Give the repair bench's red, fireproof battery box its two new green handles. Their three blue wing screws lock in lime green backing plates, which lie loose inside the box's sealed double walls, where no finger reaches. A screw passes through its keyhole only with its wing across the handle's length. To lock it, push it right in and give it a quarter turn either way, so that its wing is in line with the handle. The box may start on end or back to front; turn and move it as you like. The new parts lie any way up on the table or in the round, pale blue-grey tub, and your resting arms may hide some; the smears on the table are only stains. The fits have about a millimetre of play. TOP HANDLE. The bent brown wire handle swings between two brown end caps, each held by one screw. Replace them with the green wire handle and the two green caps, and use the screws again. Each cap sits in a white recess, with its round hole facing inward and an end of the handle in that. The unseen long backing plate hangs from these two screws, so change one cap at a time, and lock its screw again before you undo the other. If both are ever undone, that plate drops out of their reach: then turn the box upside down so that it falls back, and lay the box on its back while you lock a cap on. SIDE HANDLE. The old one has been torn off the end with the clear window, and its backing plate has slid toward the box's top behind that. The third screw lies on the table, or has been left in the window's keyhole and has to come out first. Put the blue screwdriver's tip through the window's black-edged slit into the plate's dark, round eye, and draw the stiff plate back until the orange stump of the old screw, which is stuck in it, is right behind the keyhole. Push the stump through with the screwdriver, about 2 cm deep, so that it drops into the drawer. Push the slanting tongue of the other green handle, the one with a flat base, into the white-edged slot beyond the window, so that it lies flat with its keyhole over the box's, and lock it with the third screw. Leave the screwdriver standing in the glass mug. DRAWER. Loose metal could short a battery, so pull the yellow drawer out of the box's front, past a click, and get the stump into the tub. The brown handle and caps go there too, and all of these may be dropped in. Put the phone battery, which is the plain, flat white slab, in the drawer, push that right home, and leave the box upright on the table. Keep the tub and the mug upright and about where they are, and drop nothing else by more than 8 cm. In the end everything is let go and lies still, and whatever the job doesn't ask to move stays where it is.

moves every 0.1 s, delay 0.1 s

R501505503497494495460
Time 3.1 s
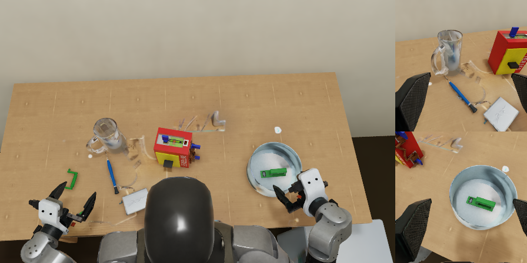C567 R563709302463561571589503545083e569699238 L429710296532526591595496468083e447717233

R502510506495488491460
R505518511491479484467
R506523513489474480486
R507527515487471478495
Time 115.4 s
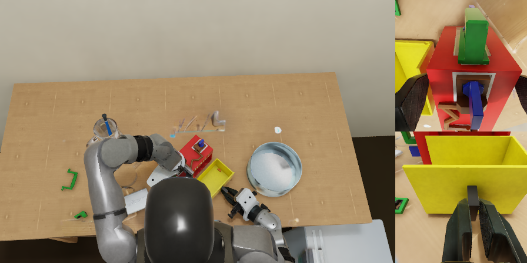C567 R524749304430531564567500574009e558710237 L489735319511599512427500568082e455658301

R500483499 L494466491496494498500
R499464500 L486474486489481494500
R500450503 L481484482483471490500
R513448505501505501492 L478490481480464488500e459505485
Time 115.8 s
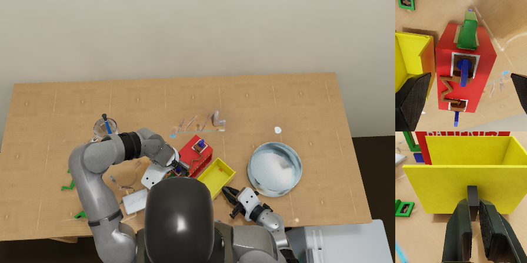C567 R525741303430533563567500574009e561705235 L484725316517598506415511551082e448653296

R527451508501509501492 L478491482480463487500e459508482
R547466510501514501492 L479492482479463487500
R558477512502516501492 L481493482479464487500
R570487512502519501492 L480495481479463486500
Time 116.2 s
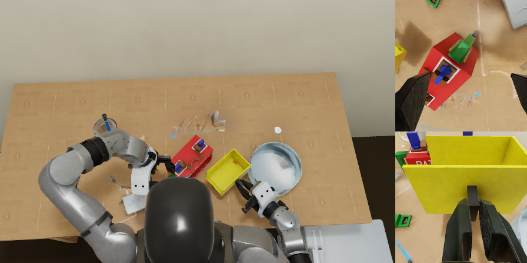C567 R538728306439532572577501564009e565697231 L474723311532595496405532502082e434655288

R577491512501521500492 L480496482479463486500
R578492511501521499492 L480498482479463486500
R575492510501520499492 L480499483479463486500e474521464
R568493508500518499492 L480501484479462486500e476523461
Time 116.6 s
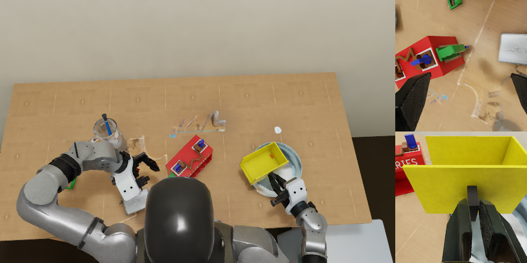C567 R562726311457531585590502545009e567696232 L464723305550586495424541450082e424660276

R561493506500516499492 L481501487481463486500
R555494505500515499492e505504511 L483504491483465486500
R552494505500514499492e505505512 L482511490482463486500
R536494502502511490492 L479525489480462486500
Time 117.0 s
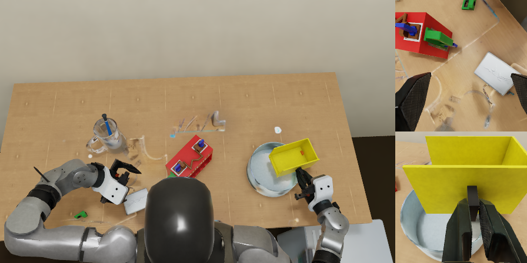C567 R580725314472531591596502529009e568697235 L457726298564577504463535414082e419666265

R522495498503507480492 L478533490481461486500
R506493498507503469492 L478541490482463486500
R497490500509501463492 L478544492484463487500
R491490499509500461492 L479538495487468489500e499532513
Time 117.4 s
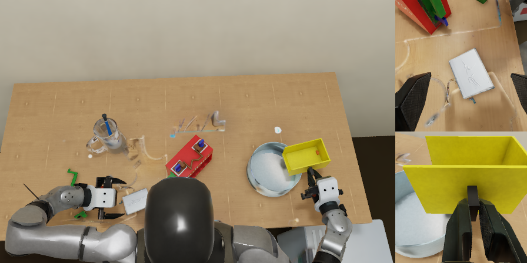C567 R584725313487532594594474522009e566699233 L450741292571569516509513401082e418671265

R488490499508499460492 L479531499491471492500e498534500
R486490499508499460492 L485517508497479494500
R485491499508499460492 L492508514501487496500
R483493498509499460492 L494503507500493498500
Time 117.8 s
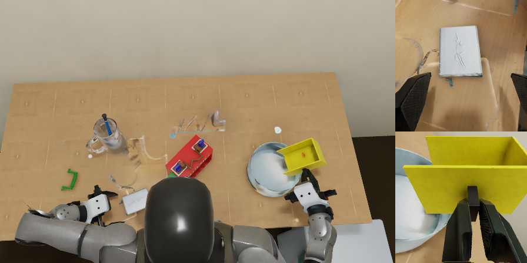C567 R580723312501526597573434517009e561700229 L446750290571565528535502407082e418680269

R482494497508498460492e478511492 L496502501499496499500
R480495497508498460492 L497501499
R479495497507499460492 L498501497
R477496497507499459492 L498501497
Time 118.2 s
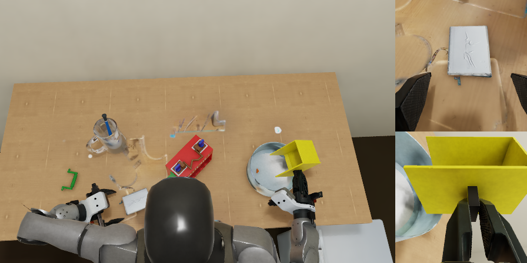C567 R574722311509513599536407509009e553704226 L445750291571564530538502407082e418681269

R476497496507499460492 L499501496
R477498496507499460492 L499501497e498500494
R477498496507499460492 L499501498e498499494
R478498496507499460492
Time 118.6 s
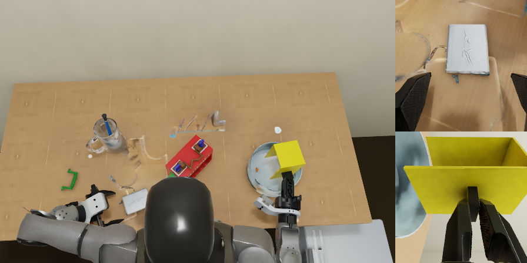C567 R566722310511499599492400500009e544707225 L444751290570565531540501408082e418682268

R480498497508499460492 L501499501
R482498497508499461492
R485500497507499461492
R487500497506499464492e501502503
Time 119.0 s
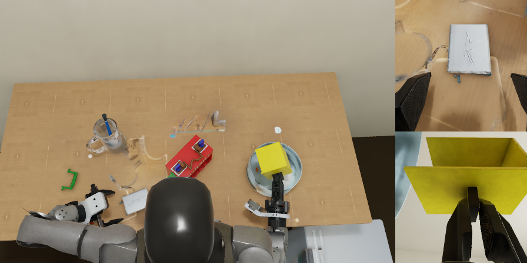C567 R561721309507484598449414490009e540709226 L444751291570564531539502408082e418682268

R488500498506499467492e520497500
R491500497505500476492
R493499497504500484492
R495499497502501492492
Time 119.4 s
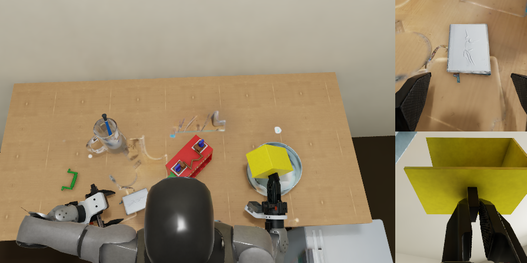C567 R559721308501477597426434485009e543709226 L444751291570564531539502408082e418682267

R496499499501500496492
R498500499
hold
R501499499499500507492
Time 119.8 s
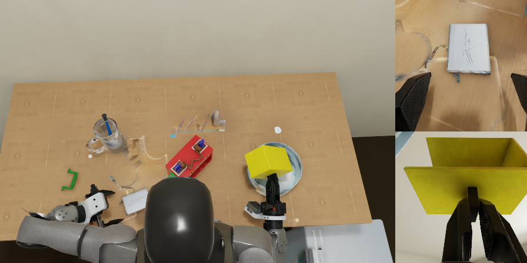C567 R558721308500477597425436485009e546708226 L444751291570564531539502408082e418682267

R504499500497500517492
R508498502495500531492e517486494
R510497503494499539492e521483494
R513498504493500544492
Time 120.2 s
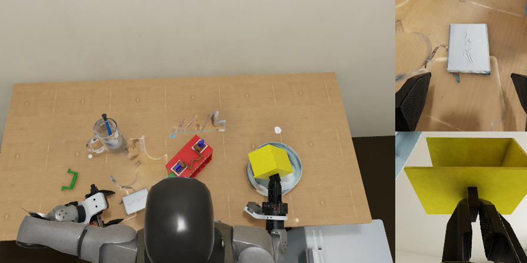C567 R560721308505485599445417490009e549705225 L444751291570564531539502408082e418682267

R516498504492501545492
R520496505493500544492
R522496506493500544492
R523495506494501541492
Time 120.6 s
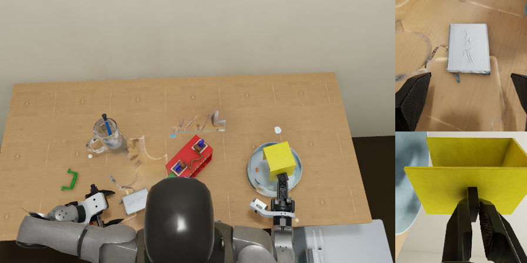C567 R567722310509502600493400502009e557699224 L444751291570564531539502408082e418682267

R523495505495501538492
R518494504497501528492
R516496502498502520492
R510496501499501511492
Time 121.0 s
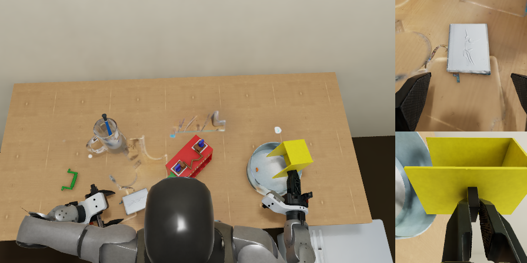C567 R572722311508512599530405509009e562695226 L444751291570564531539502408082e418682267

R506497500500501505492
R504497500
R503497500
R503497500
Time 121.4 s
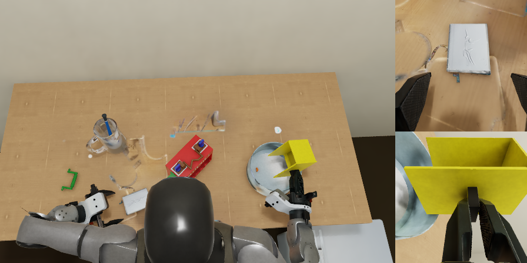C567 R573722311508514599534406510009e563694226 L444751291570564531539502408082e418682267

R503497500
R502497500
R501498500
hold
hold
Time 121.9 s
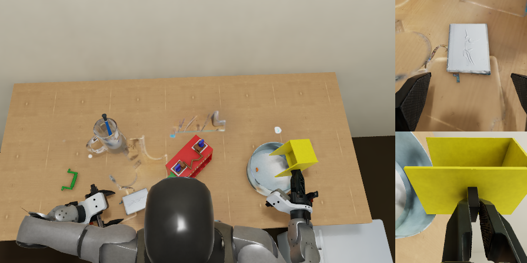C567 R574721311509513599534406509009e563694226 L444751291570564531539502408082e418682268

hold
L504505502500501500494
L508511504499501500494
L509515504
L507516505
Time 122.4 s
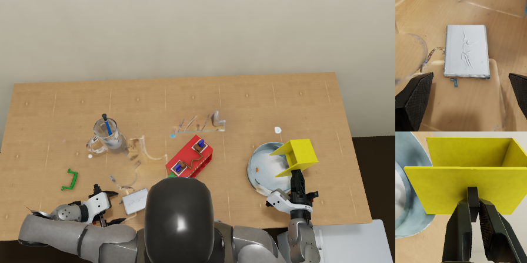C567 R574721311509513599534406509009e563694226 L447754291571564529537500407077e418684269

L504513505
L503510505
L501507504
L501506504
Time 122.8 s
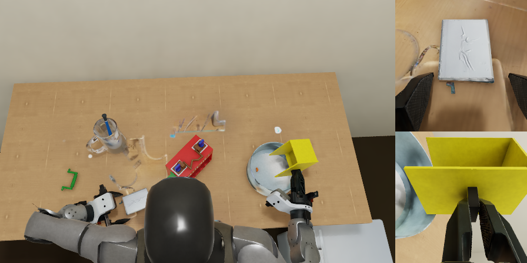C567 R574721311509513599534406509009e563694226 L449758291571564528537500407077e419687270

L501504504
L500502504
L500500503
L500500503
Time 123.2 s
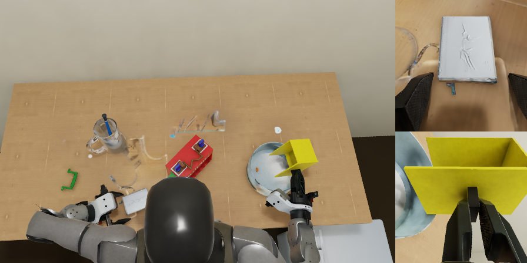C567 R574721312509513599534406509009e563694226 L449759291571565528537500407077e420688270

L501500503500500499460
L501500502500500499460
L500500502500500499460
L500499501500500500460
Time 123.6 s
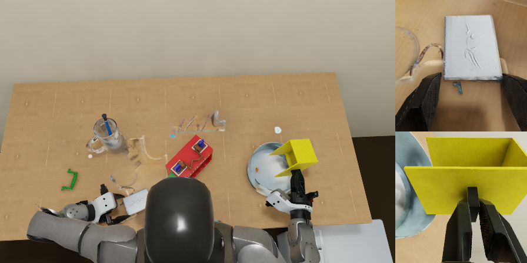C567 R574721312509513599534406509009e563694226 L449759292571564528537500407060e420689271

L500500501500500500460
L500500500500500500460
hold
hold
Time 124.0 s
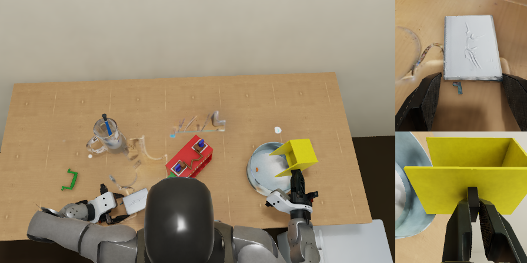C567 R574721312509513599534406509009e562694226 L449759292571564528537500407060e420689271

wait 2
R494501498498500509492
R487501497497500518492
R478501496495500531492
R471501495493500539492
R467502494492499544492
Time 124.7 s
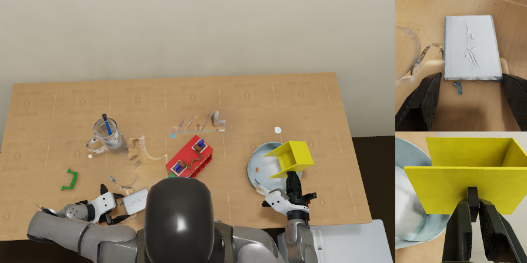C567 R568722310504522597560422515009e561692224 L449759292571564528537500407060e420689271

R465502495492499545492
R465502495492500545492 L500490501
R465502494491500545492 L500481500
R465502493491500546492 L501463499
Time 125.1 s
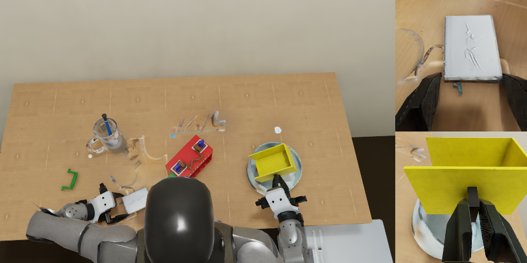C567 R557722307490531594591464521009e560690222 L448755294570564530539501408060e419684269

R464501493492499546492 L503451496499501500490
R464501493492499546492 L515447496506510503490
R464501493492499546492 L527453494512518507490
R463501493491499546492 L535465496520527512490
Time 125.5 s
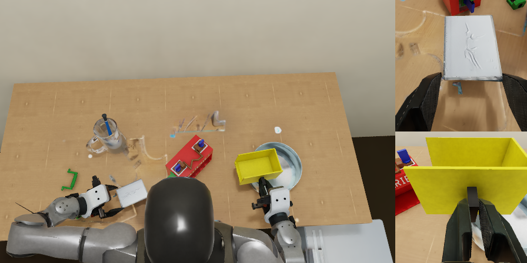C567 R545722305473532591596518522009e560690221 L450737295569565531532511406060e418671261

R463501493491500546492 L537473500525530515490
R463500493491499547492 L537480503528532516490
R463500493491499547492 L535481506530531516490
R464504492491499547492 L535481507531532516490
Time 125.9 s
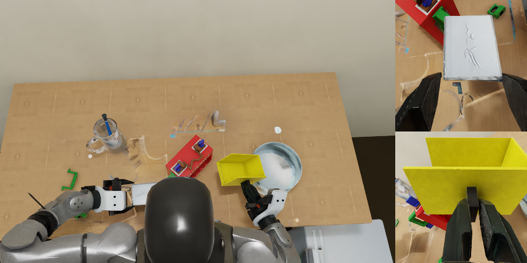C567 R534722302458524588572567517009e558692221 L461729296568569526493541409060e419665256

R465508491491500546492 L534481508532531517490
R469521492492499540492 L534480508532531517490
R473533492493499534492 L535480508532531516490
R482539493495499521492 L534480508532530516490
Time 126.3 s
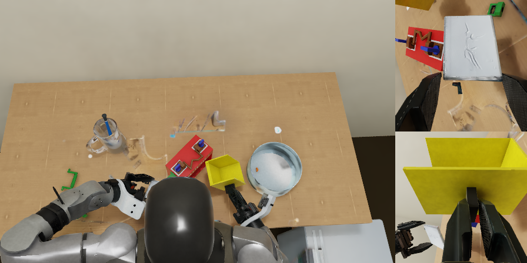C567 R524727301450509586534594509009e555699223 L473722299563573526452564439060e419665259

R488539494497498510492 L534480509532530516490
R492529495498498503492 L533479510533529515490
R493522495 L533479511533529515490
R494510495 L532478511533528515490e512510542
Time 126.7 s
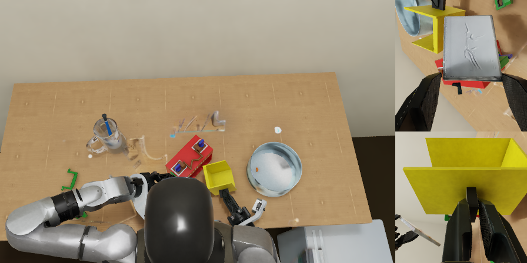C567 R523738300450509586526596505009e552705226 L485716302560575528425565486060e421667271

R494504496 L533477512533529514490e517511545
R493500497501498502492 L534473515535529513490
R493500497501498502492 L534470518537529513490
R493500497 L533474516535527513490
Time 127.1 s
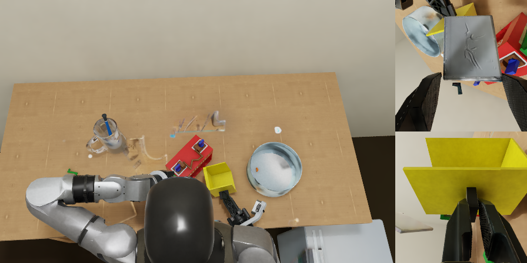C567 R523739300451509586526596505009e552706227 L498709304557576532419544539060e428667286

R493499498 L532475515533527513490
R495500499 L530477513530524511490
R497500499 L527479513526522510490e530489517
R498500499 L520483510519515506490e521494511
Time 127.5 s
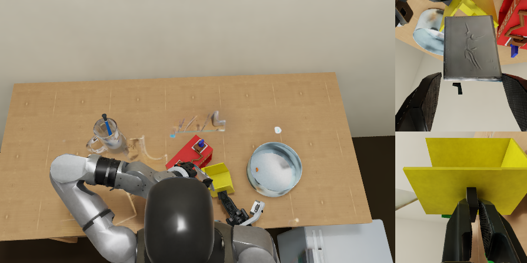C567 R522739300449508586525597506009e552706227 L509703307555574537434512574060e439663296

L515483510515511503490
L510485508510505500490
L508489505506502498490
L506490503504500497490
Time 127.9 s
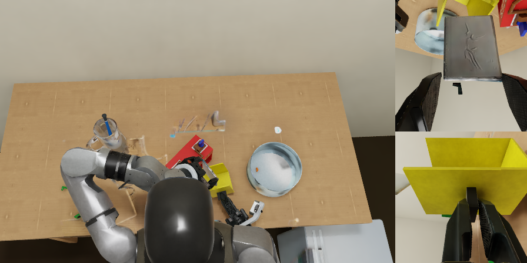C567 R521739299449507586525597506009e552706227 L511702308555574539441501581060e443662298

L505490504503500496490
L506491503503500496490
L506491503503500496490
L504493502502500497490
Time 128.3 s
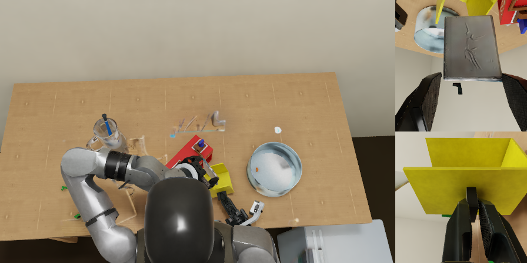C567 R521739299449508586525597506009e552706227 L512700309556572541441501580060e443662298

L502495501
L501497501
L501498501
hold
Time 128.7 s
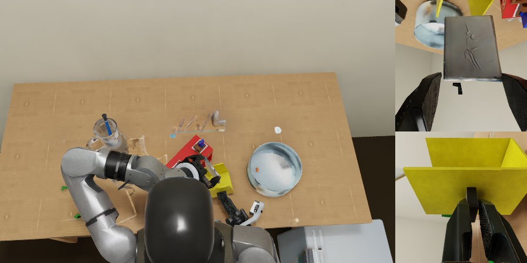C567 R521739299449508586525597506009e552706227 L513699309557571541441501580060e443662299

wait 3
L502504500
L504508500
L505512501499501501490
L503515502
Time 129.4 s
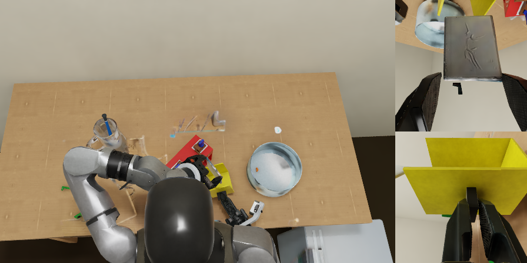C567 R521739299449507586524597506009e552706227 L514701309558571541441501581060e444663299

L502518502
L501521501
L501523501
L501525500
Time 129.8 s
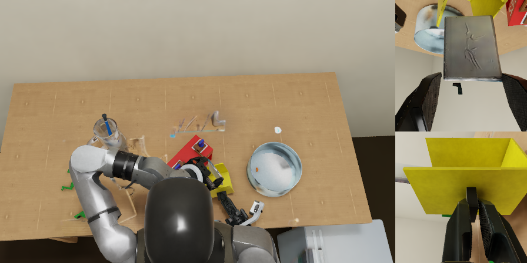C567 R521739299449507586524597506009e552706227 L515707310558571540441502581060e446668301

L502526499e504526505
L502525500e503526503
L502524501
L502523501
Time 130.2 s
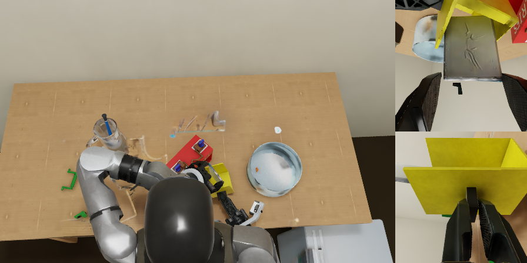C567 R521739299449507586524597506009e552706227 L516716310558571540441502581060e447676302

L501521500
L501516500
L501509498
L500505498
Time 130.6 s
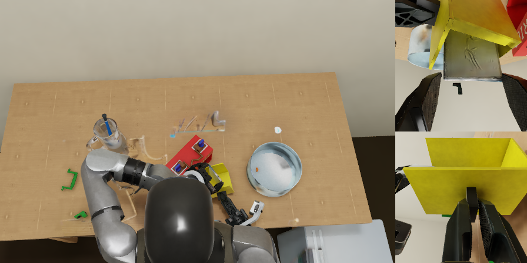C567 R521739299449508586525597506009e552706227 L516722311557571541441501581060e448680303

L500502497
L500502497
L499501497
L499501497
L500501497
L500501497
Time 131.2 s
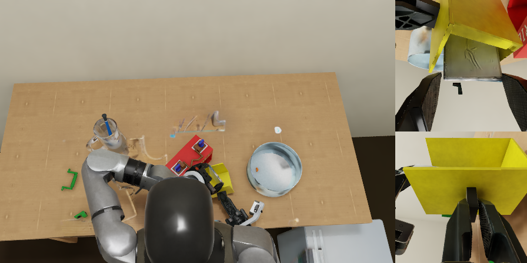C567 R521739299449508586524597506009e552706227 L516723310557571541441501581060e448681303

hold
hold
hold
hold
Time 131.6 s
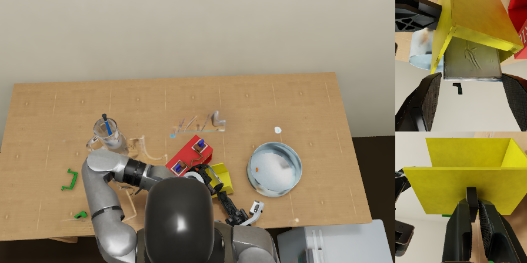C567 R521739299449508586524597506009e552706227 L516723310557571541441501581060e448681303

hold
L500500500500500500514
L500500500500500500514
L500500500500500500512
hold
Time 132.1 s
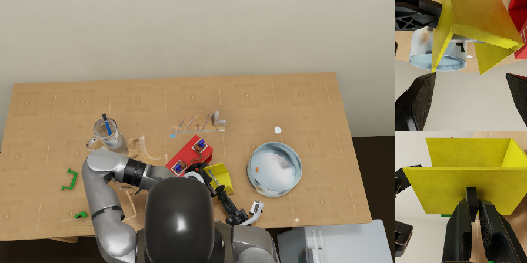C567 R521740299449508586525597506009e552706227 L517723310557571541441501581072e448681303

hold
hold
hold
hold
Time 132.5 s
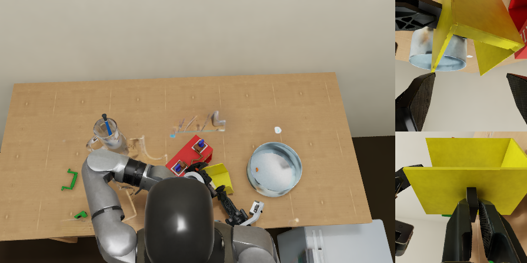C567 R521739299449508586525597506009e552706227 L517723310557571541441501581073e447680302

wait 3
L497492499
L494483497
R501501501504495492492 L485483499497498503510
R501501502508491484492 L478488500495497505510
R503503503513486474492 L465499505490494511506
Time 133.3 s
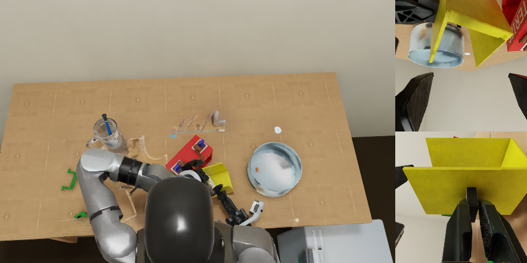C567 R521739300445507583531594512009e553706228 L512718311554573541439500579081e444675301

R505504504516484467492 L456505507486493516500
R506505505518482464492 L452508509483491518500
R507505505518481463492 L452508510482491518500e487487490
R508505506518481463492 L460514507485492515500e492497494
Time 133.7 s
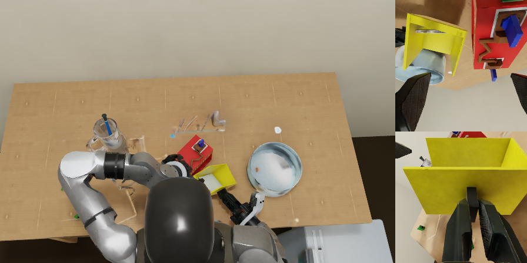C567 R522740301432515571558571541009e558706232 L496719314534588532432500573082e438669297

R508505506519482463492 L469516506488494511500
R508502508520482463492 L481516504493496506500
R509502508521482463492 L487515503495497504500
R509504508519483466492 L494509502498498502500
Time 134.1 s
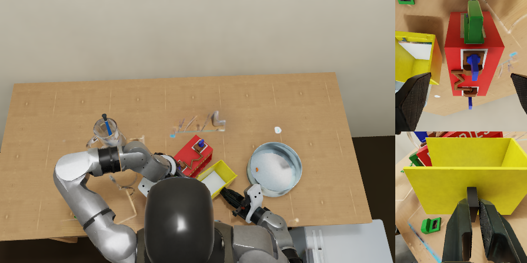C567 R524743301425532558566531569009e564705237 L488725315524594523429501570082e437669296

R508506509518485469492 L497503502
R507509508512492481492
R505511507507498491492
R505508505503501497492
